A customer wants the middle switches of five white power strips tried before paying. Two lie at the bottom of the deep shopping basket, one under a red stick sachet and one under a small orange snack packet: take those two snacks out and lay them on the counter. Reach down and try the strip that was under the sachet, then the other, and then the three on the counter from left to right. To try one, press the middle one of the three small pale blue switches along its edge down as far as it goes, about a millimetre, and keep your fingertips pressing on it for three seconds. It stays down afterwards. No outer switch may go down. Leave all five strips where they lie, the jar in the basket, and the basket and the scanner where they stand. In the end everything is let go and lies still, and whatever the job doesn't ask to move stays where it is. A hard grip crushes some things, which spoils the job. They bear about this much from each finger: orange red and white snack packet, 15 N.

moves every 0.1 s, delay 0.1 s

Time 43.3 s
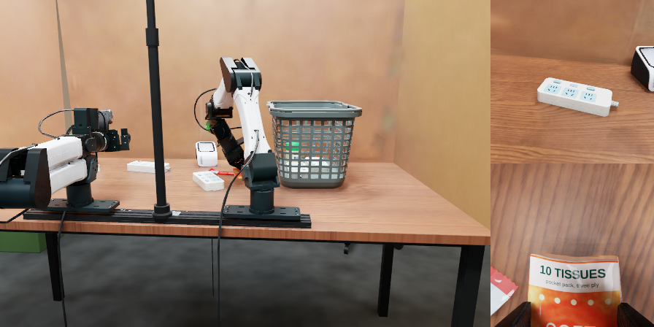C513 R502586585546588515516508402045 L397554559506511599599491495098

R505514494496502499500
R505513494497502499500
R505510495497502499500
R505507496
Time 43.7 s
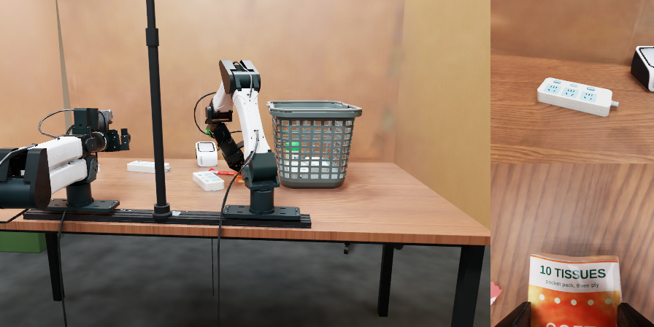C513 R502589584547588512517505402045 L397554559506511599599491495098

R504506496
R504504497
R504503497
R504503497
R504503498
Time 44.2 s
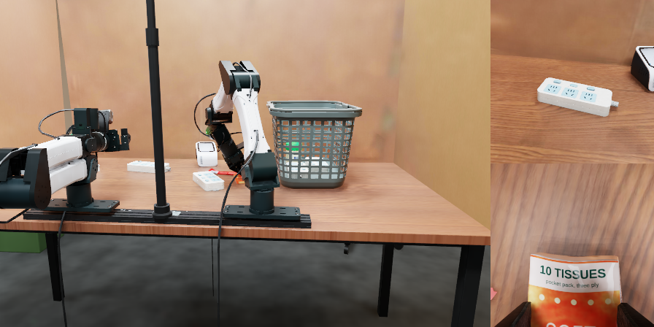C513 R502589584547588512516504401045 L397554559506511599599491495098

R503503498
R502503498
R501503498
R501503498
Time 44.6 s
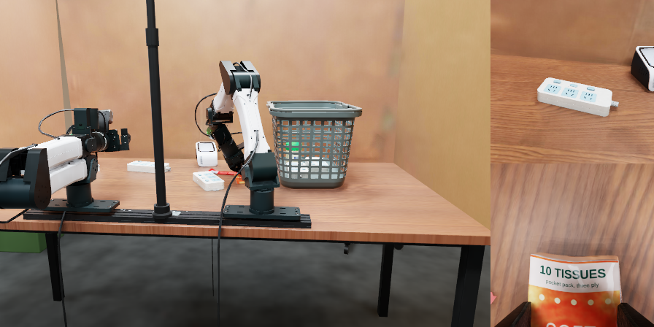C513 R503589584547588511515505401045 L397554559506511599599491495098

R501503498
R501502498
R501502498
R501502498
R501502498
R501502498
R501502498499500500527
R501502498500500500527
R499500501500500500514
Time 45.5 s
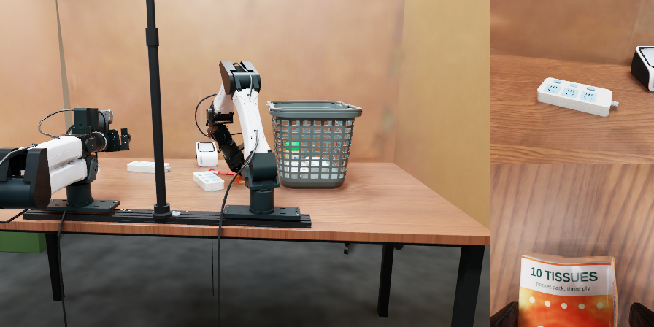C513 R504591583548587509514502401071 L397554559506511599599491495098

R497495504
R496492506503499501500
R496492507504499502500
R495482509506499502500
R495473511508499503500
R495461513512500504500
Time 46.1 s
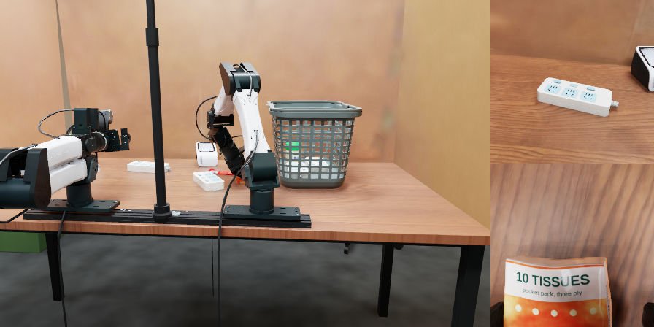C513 R504592582548587508514501401071 L397554559506511599599491495098

R494451515515500505500
R492438513512498504500
R490432510508496502500
R487424508507491500500
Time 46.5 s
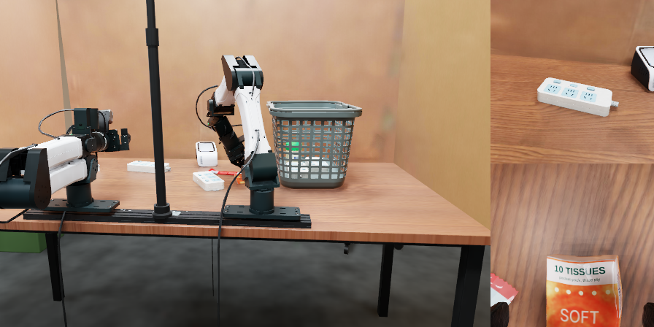C513 R503578585545588515514510401071 L397554559506511599599491495098

R483418508507486498500
R487414505506481497460
R493412505507479497460
R505413503506477496460
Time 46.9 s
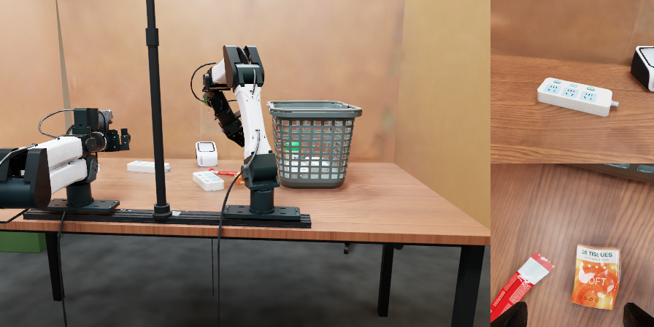C513 R500558586543587522525512404042 L397554559506511599599491495098

R511414501505476495467
R521417499504474495479
R529420498503473495500
R540428496501471495500
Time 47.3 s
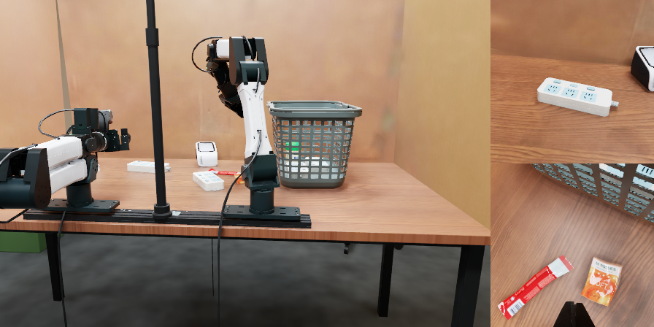C513 R506531587539585535548514413000 L397554559506511599599491495098

R545436495499469495500
R545455495497471495500
R540471496496473495500
R535482496495474496500
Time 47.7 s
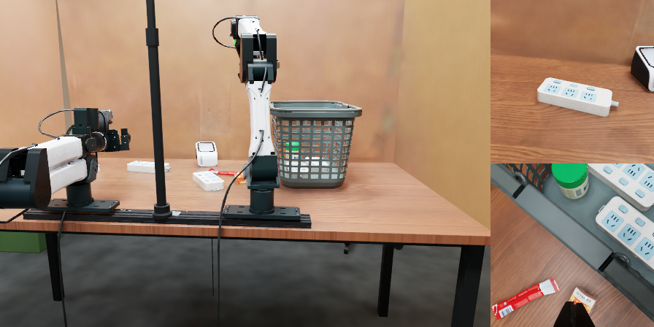C513 R524517587534585541566510425000 L397554559506511599599491495098

R523485496497479497500
R523491497498480497500
R526498498497480498500
R533502499496479498500
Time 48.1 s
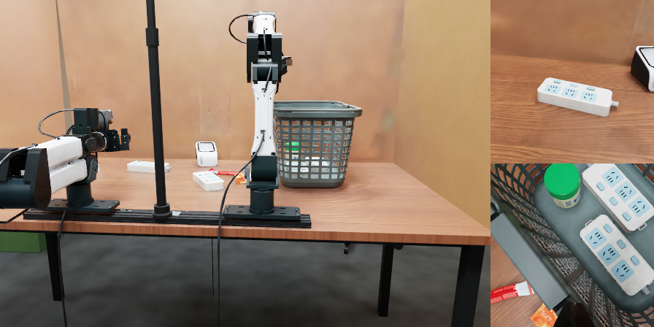C513 R534516587529586541576506435000 L397554559506511599599491495098

R525502498496483498500
R520510501496481498500
R520519505495481498500
R525528505492480498500
